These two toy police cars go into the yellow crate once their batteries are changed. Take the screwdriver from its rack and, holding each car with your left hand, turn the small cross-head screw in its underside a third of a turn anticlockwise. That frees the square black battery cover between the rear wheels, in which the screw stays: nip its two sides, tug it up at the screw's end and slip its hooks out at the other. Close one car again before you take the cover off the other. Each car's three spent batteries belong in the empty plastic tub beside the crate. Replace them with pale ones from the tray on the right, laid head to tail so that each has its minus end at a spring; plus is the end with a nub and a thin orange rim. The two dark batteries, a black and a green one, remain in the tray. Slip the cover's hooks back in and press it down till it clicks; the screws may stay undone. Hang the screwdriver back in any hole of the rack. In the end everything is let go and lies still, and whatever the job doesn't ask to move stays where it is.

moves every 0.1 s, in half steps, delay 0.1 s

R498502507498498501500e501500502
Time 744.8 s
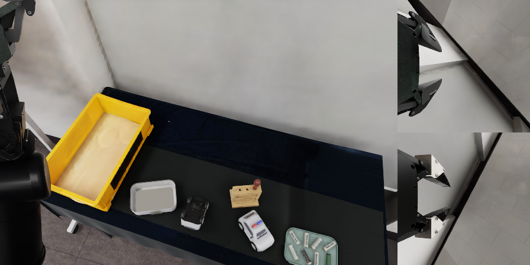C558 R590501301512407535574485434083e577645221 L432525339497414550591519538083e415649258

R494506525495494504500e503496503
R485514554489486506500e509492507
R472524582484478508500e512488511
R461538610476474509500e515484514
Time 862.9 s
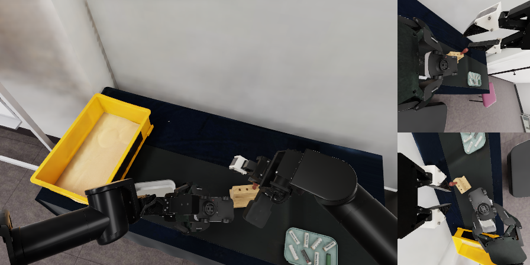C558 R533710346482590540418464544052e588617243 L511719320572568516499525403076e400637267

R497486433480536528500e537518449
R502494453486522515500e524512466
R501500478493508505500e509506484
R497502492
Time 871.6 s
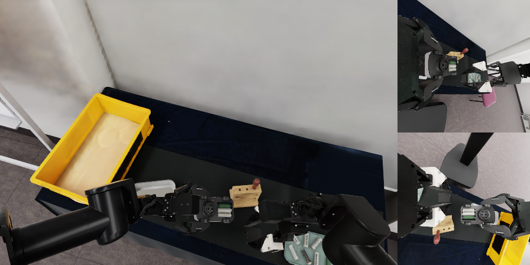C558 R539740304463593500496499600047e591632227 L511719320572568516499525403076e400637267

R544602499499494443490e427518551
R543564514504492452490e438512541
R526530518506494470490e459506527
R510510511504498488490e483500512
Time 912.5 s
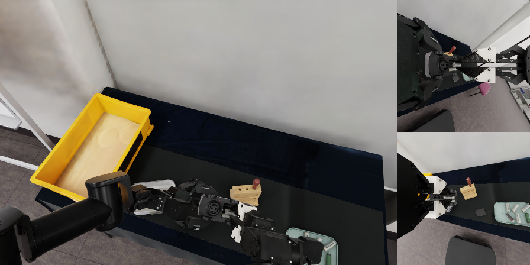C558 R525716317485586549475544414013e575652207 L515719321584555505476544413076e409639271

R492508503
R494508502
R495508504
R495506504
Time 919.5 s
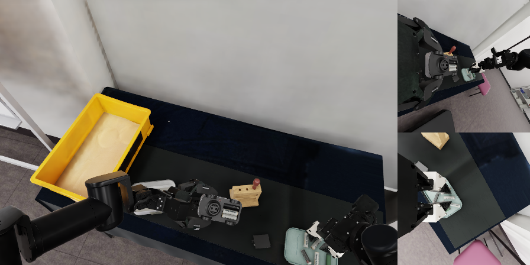C558 R602762303510599509566500425030e591630229 L515719321584555505476544413076e409639271

R499508498
R499508498
R499506498500500500471
R499504498500500500471
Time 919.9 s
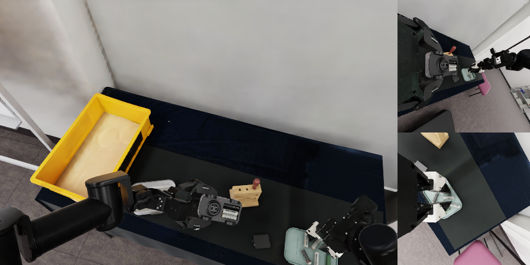C558 R602763304510599509566500425027e590630230 L515719321584555505476544413076e409639271

R501502497500500500478
R501502497500500500489
R501502497500500500489
R501502497500500500489
R501490497
R501478497
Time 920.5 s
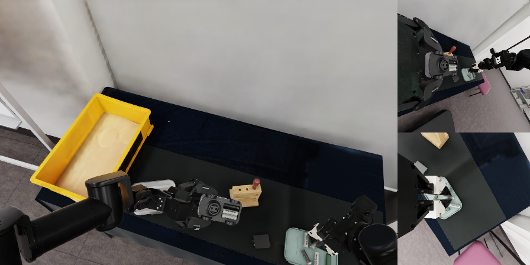C558 R602763303510599509566500425013e590630230 L515719321584555505476544413076e409639271

R500470500
R499466504
R499478504
R499490504
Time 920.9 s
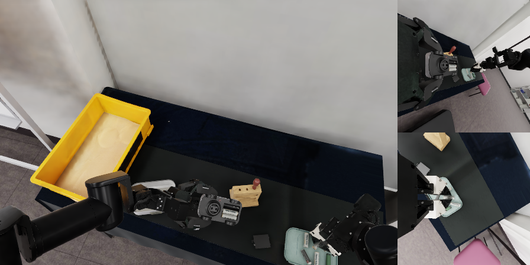C558 R602759303510599509566500425013e594629227 L515719321584555505476544413076e409639271

R499498503
R499498503
hold
R499498503
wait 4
R495500504e500502500
R483500510504502501490e499504496
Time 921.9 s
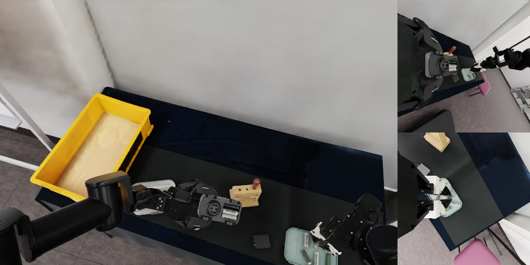C558 R602758303510599509566500425013e594629226 L515719321584555505476544413076e409639271

R461498522510504503490e500510487
R440498528513504506490e500514481
R425494533515506507490e499518475
R412484538519508510490e499522468
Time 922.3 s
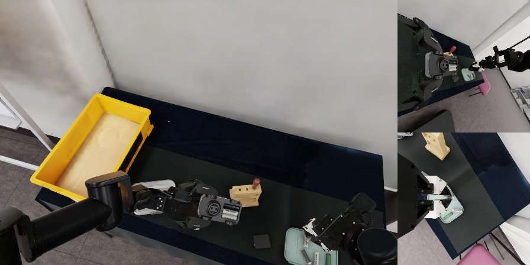C558 R594757309509598516563507423013e594631223 L515719321584555505476544413076e409639271

R399474538522510513490e501522461
R396462535524514515490e502524457
R394450529523516517490e500524453
R394436523524518519490e500522451
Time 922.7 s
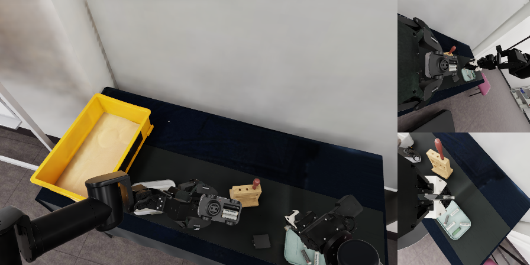C558 R576750317503595531554525420013e594635216 L515719321584555505476544413076e409639271

R400422519524522521490e501520449
R409414507521524522490e501518449
R416410498519524525490e499516449
R430406493519524525490e499514449
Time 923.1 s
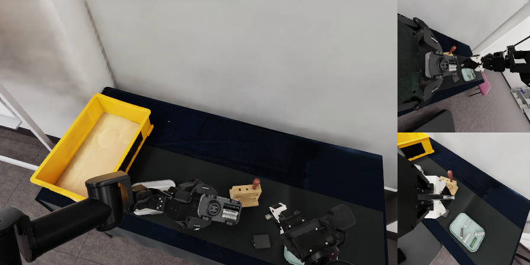C558 R559734321497588547535545418013e594638207 L515719321584555505476544413076e409639271

R441408485515524524490e500510451
R452410479512524523490e500508458
R460418478512520521490e499506460
R468430475509518520490e498504465
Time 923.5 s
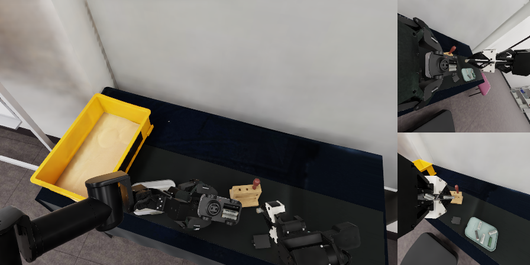C558 R549715319492582557513557419013e594640199 L515719321584555505476544413076e409639271

R479444476506514517490e499504473
R485458482504510511490e500502481
R492476488502506506490e499502490
R494490496e499502496
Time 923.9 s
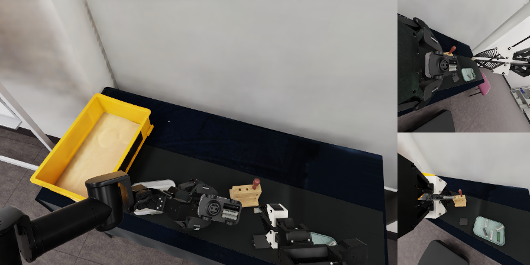C558 R545705315490579561499561421013e594641193 L515719321584555505476544413076e409639271

hold
hold
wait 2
R489506504501504504490e487510500
R459522515507514513490e458534502
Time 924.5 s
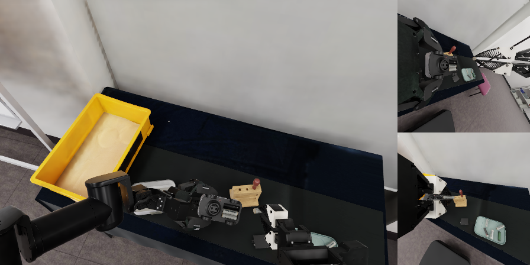C558 R545704315490578561498562421013e593642193 L515719321584555505476544413076e409639271

R424540519509524520490e422558502
R399554508508528523490e398566500
R400548500507526521490e399556496
R425532493505516515490e428536494
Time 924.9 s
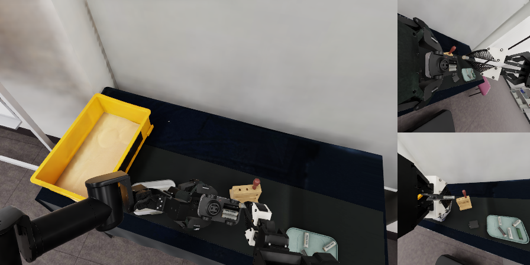C558 R533710320492572569477566429013e580651194 L515719321584555505476544413076e409639271

R463516492500506506490e466514495
R490508497
hold
hold
